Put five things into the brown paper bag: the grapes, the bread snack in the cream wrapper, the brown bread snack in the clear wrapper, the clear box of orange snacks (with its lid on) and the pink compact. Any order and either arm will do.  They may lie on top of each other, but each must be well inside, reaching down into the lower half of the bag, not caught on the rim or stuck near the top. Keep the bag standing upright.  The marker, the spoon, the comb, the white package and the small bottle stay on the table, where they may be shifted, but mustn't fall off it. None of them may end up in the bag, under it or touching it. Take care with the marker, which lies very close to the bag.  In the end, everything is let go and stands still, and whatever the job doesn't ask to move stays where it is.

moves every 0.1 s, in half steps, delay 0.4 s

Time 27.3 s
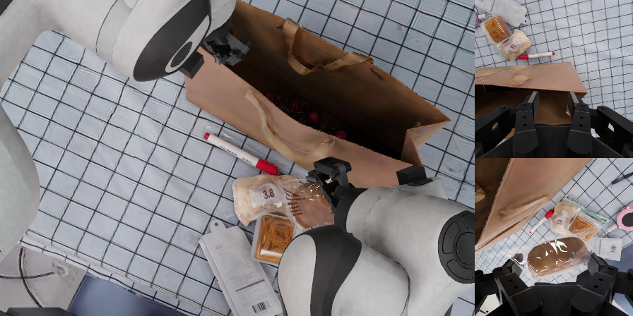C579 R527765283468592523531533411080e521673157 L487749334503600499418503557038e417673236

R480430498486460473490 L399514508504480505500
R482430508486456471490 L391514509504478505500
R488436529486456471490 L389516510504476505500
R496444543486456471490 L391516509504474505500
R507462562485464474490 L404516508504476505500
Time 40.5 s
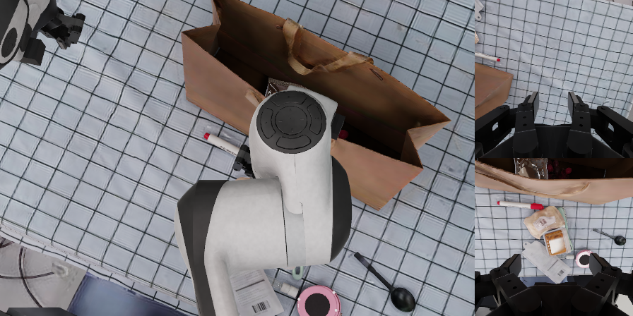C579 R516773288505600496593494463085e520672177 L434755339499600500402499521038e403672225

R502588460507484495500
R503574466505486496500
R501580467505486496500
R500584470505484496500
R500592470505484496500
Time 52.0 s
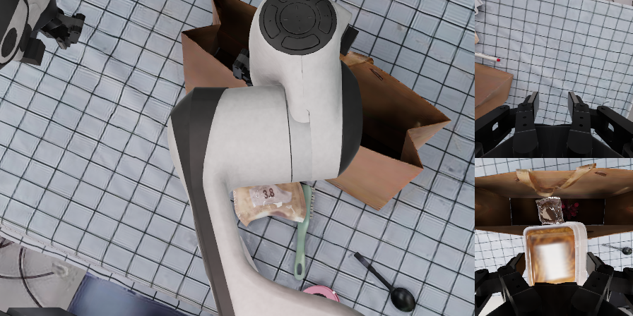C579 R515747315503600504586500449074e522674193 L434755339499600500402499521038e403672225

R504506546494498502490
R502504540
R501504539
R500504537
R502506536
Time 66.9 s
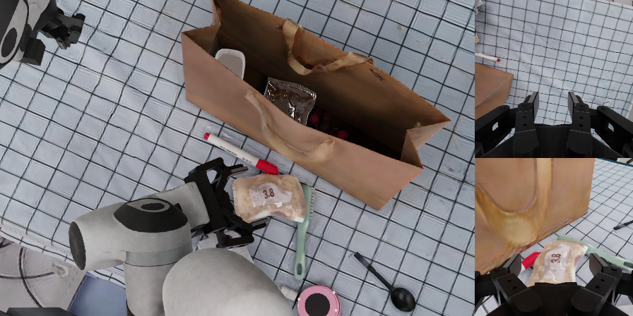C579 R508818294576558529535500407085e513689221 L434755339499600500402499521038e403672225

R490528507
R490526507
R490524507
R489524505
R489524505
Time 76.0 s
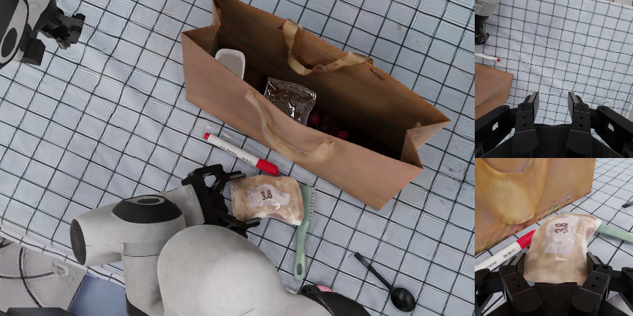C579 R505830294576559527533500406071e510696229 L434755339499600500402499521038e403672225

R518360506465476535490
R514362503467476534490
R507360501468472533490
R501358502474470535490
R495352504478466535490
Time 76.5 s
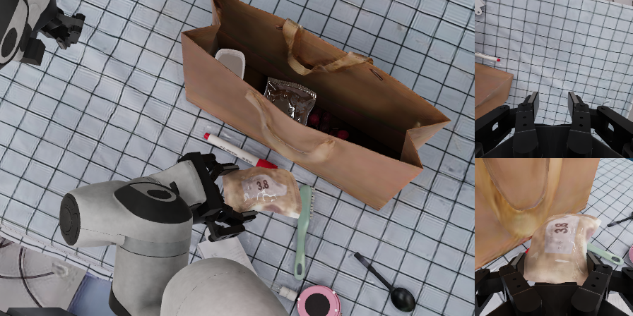C579 R503806294566573518539487409071e514682210 L434755339499600500402499521038e403672225

R493346509483464538490
R491340515488462538490
R491338519490464537490
R496338521487464536490
R496342521485464537490
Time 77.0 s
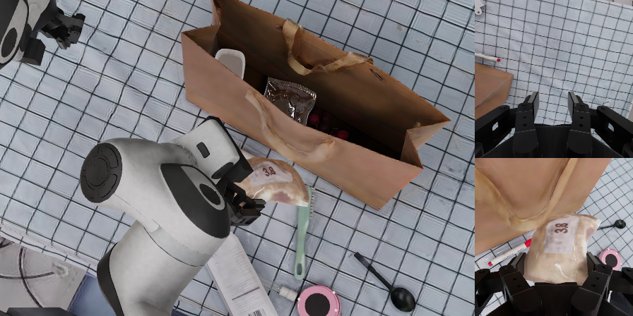C579 R503784293548587509552479417071e515674190 L434755339499600500402499521038e403672225

R500360535483466538490
R505376548483466538490
R520410572487472530490
R530440591490476524490
R535464607491482519490
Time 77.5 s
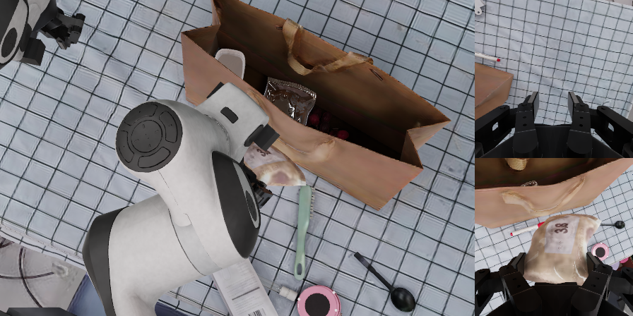C579 R500754294521598506573488433071e515672177 L434755339499600500402499521038e403672225

R540488615492484517490
R545498620493486514490
R547502615495488513490
R539500592496490510490
R537498582497492508490
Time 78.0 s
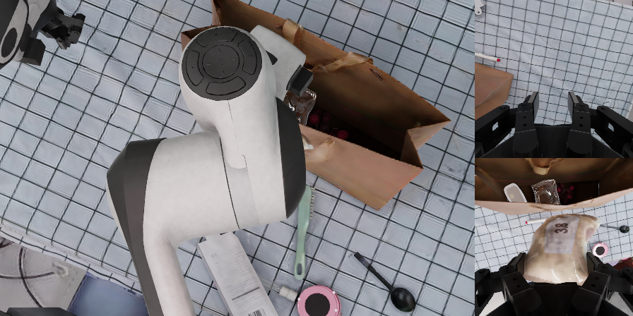C579 R503742303507600502581495442071e518673183 L434755339499600500402499521038e403672225

R532496571498494505490
R532494565500494504490
R532494560501494502490
R533494553
R533494547
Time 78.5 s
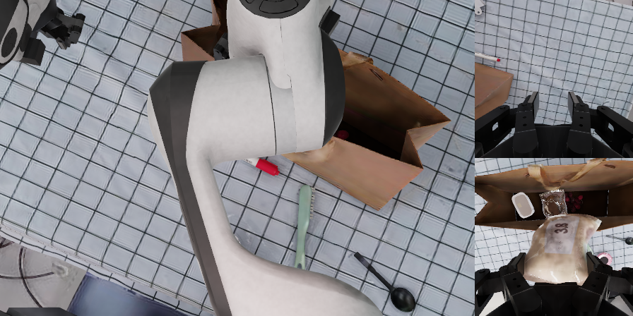C579 R509744317501600498584498446071e522676199 L434755339499600500402499521038e403672225

R532494545
R533494542502496499490
R534496540
R536496539
R532496534
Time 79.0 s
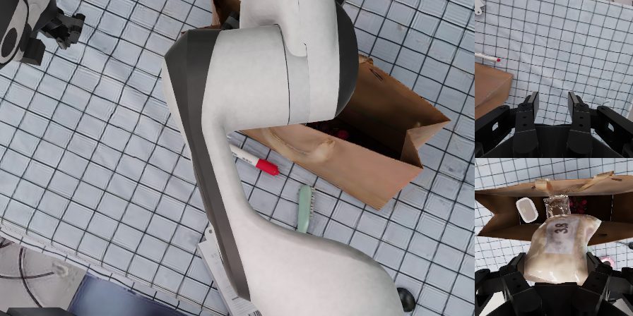C579 R510745323498600497585500447071e523679206 L434755339499600500402499521038e403672225

R530494531
R528492525503496497490
R527492523503496497490
R526492521503496497490
R526492521503496497490
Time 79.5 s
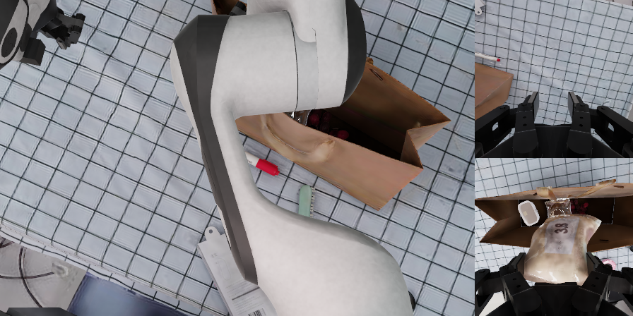C579 R512745327497600497585501447071e524680209 L434755339499600500402499521038e403672225

R525494518
R516498513
R508500508
hold
hold
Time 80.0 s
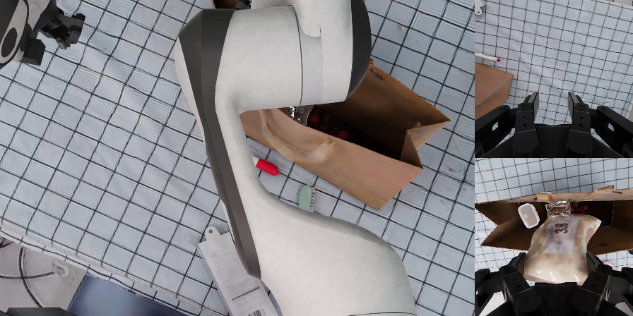C579 R514744329498600497585500448071e525681210 L434755339499600500402499521038e403672225

R497498497
R497498497
R497498497
R497500497
R497500497
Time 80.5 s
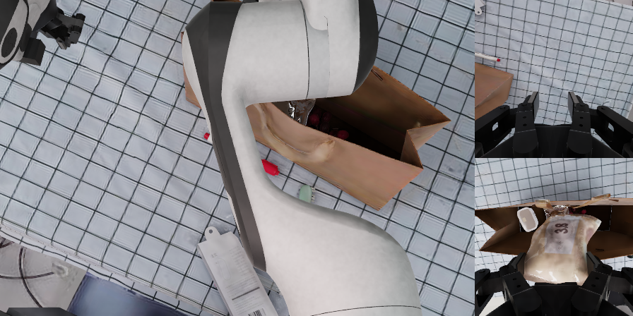C579 R515744330498600498586500448071e525682212 L434755339499600500402499521038e403672225

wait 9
R501524497
R502550499
R502576499
R502594504
R503604507
R506608508
R506594508
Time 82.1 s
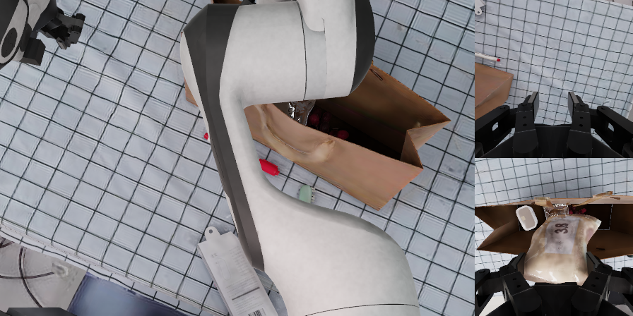C579 R515748329499600496586499449071e525682212 L434755339499600500402499521038e403672225

R506592508
R506594508
R507584510
R507590510
R505594511
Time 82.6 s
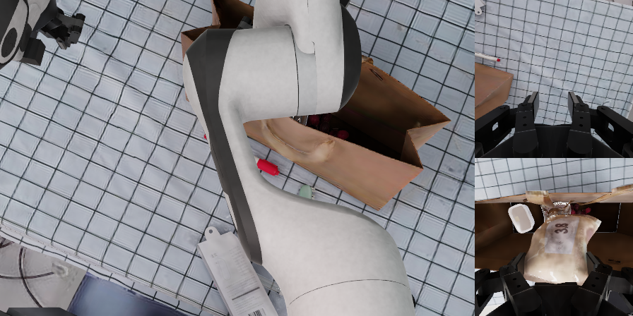C579 R515766329499600495586499449071e526682213 L434755339499600500402499521038e403672225

R505586511
R505590511
R505588511
R505584511
R505562511
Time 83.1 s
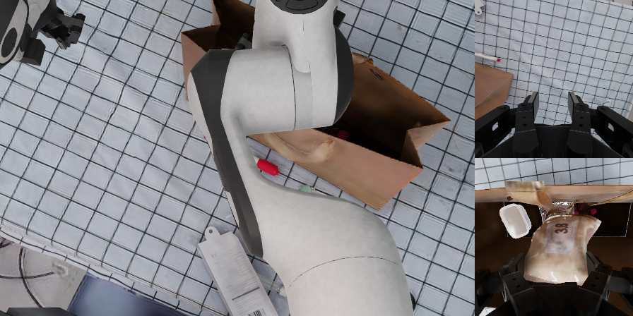C579 R515779328499600496586499450071e526684216 L434755339499600500402499521038e403672225

R505554513
R504546514
R504544514
R503542512
R503538512
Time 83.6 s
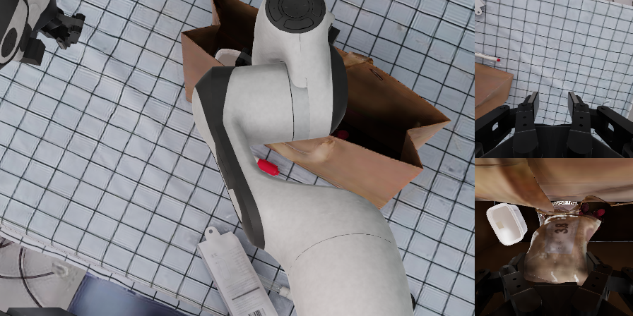C579 R515794328499600495586499450071e527687220 L434755339499600500402499521038e403672225

R503534512
R503532512
R503532512
R503532512
R503528512
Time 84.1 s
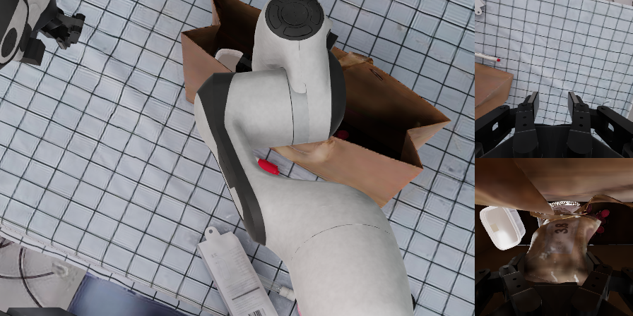C579 R515799328498600495586499450071e528688222 L434755339499600500402499521038e403672225

R503522512
R503516512
R503512512
R503512512
R504512509
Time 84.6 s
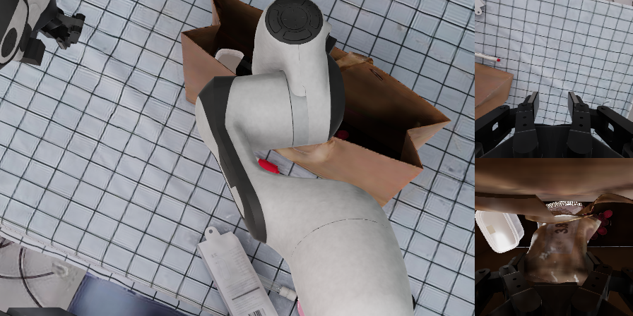C579 R515802328498600495586499450071e528689223 L434755339499600500402499521038e403672225

R502510506
R501506502
hold
hold
hold
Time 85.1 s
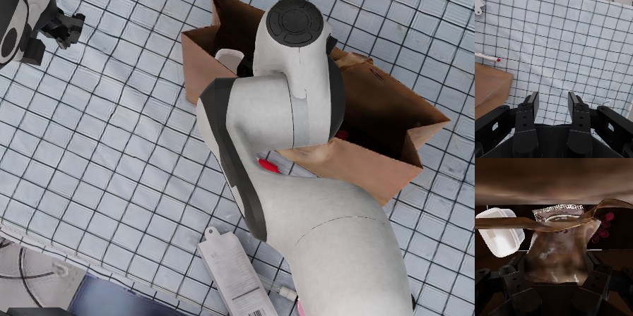C579 R515804330498600498586500448071e528690223 L434755339499600500402499521038e403672225

R500498500500500500514
R500498500500500500514
R500498500500500500514
R500498500500500500508
hold
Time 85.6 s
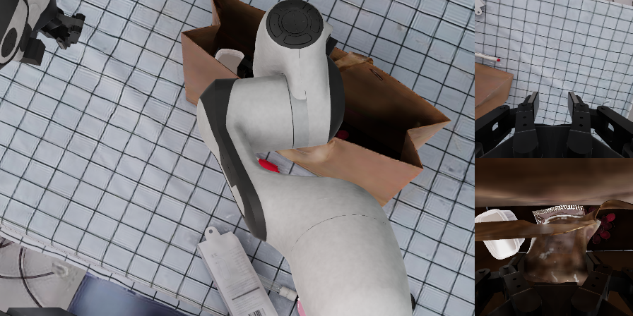C579 R515804330498600498586500448071e528690224 L434755339499600500402499521038e403672225

hold
hold
hold
hold
hold
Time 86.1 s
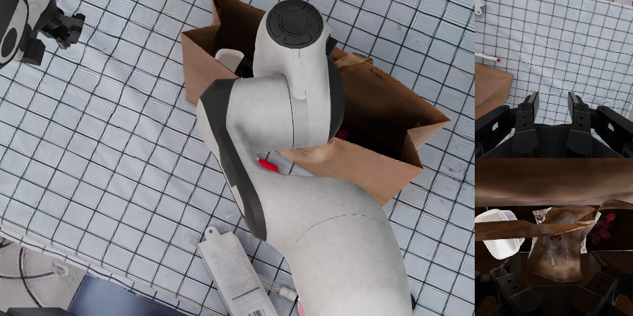C579 R515804330498600498586500448085e528690224 L434755339499600500402499521038e403672225

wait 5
R500448500
R500400500
R501356497
R497330493
R493324488
R488330488493498505500
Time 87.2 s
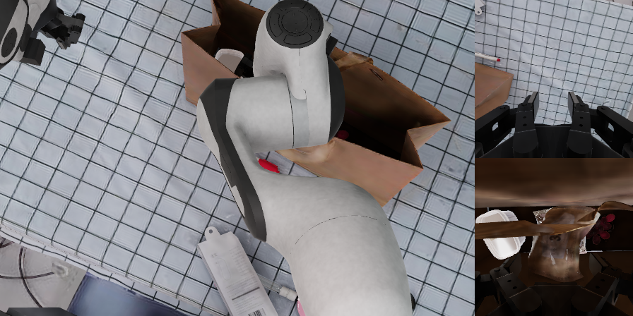C579 R516801331499600499585500448085e527688222 L434755339499600500402499521038e403672225

R484340478494498507500
R481348471494496507500
R475386447492490508500
R469422426491482510500
R463452409489476511500
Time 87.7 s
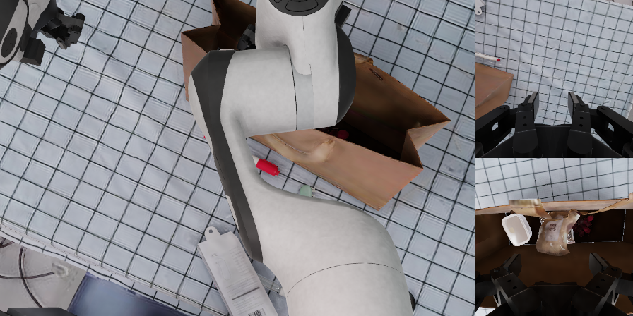C579 R517768330502600500585499447085e525682212 L434755339499600500402499521038e403672225

R471478421491480510500
R475500411491480508500
R476514402491480508500
R475522389491478508500
R478518403492480508500
